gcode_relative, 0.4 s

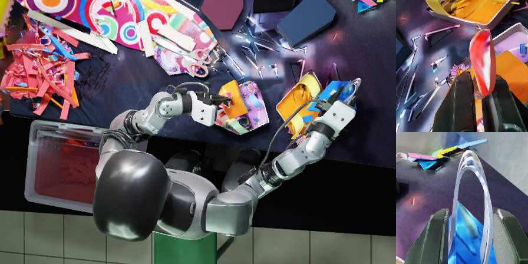R 305 -362 153, 88 -39 -27, -41 -91 -1, 25. L 242 -76 161, 21 -81 -55, -91 4 -40, 6. Camera 181 -173 934, -4 21 -98, 16 -96 -21

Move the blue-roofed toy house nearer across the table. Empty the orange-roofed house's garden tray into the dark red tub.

T1 G91 G1 X-0.8 Y-1.5 Z2.4 A0.0 B0.0 C0.0 S0.0
T2 G91 G1 X1.6 Y13.1 Z8.4 A-0.1 B0.0 C0.9 S0.0
